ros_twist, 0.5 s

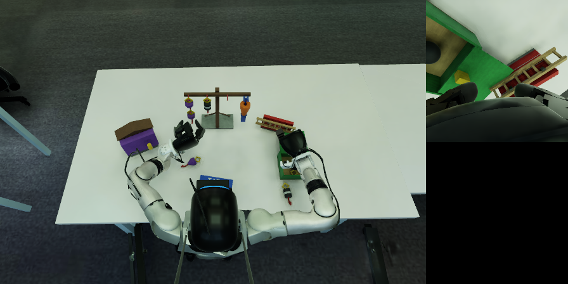R 341 -285 137, 50 -4 -87, 66 66 35, 44, tips -30 60 130, -31 112 124, -56 44 53. L 423 96 152, 100 -1 -9, -1 -100 4, 46, tips 27 55 123, 31 113 125, 53 41 49. Camera -126 -10 995, 48 1 -88, 0 -100 -2

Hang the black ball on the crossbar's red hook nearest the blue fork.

right_twist: {linear: {x: -0.047, y: -0.053, z: -0.068}, angular: {x: -0.03, y: 0.56, z: 0.06}}
right_gripper: {position: 0.048}
right_thumb: {thumb_x: 0.000, thumb_y: 0.000, thumb_z: 0.000}
right_index: {index_x: 0.000, index_y: 0.000, index_z: 0.000}
right_middle: {middle_x: 0.000, middle_y: 0.000, middle_z: 0.000}
left_twist: {linear: {x: 0.000, y: 0.000, z: 0.000}, angular: {x: 0.01, y: 0.01, z: 0.00}}
left_gripper: {position: 0.053}
left_thumb: {thumb_x: 0.000, thumb_y: 0.000, thumb_z: 0.000}
left_index: {index_x: 0.000, index_y: 0.000, index_z: 0.000}
left_middle: {middle_x: 0.000, middle_y: 0.000, middle_z: 0.000}
